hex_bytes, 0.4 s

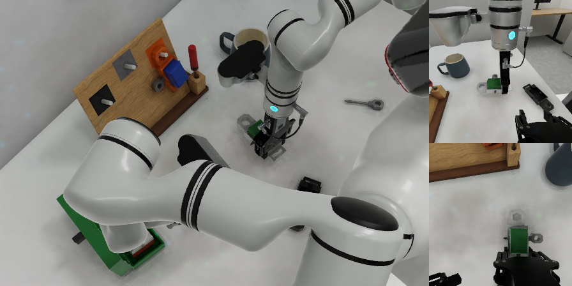R 113 1026 581, 0 100 0, 75 0 66, 42. L 60 987 462, 57 71 42, 60 0 -80, 45. Camera 1079, 0 87 50, 100 0 0

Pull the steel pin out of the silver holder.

76C7C27D57F07F247B8558007F7800812804808442
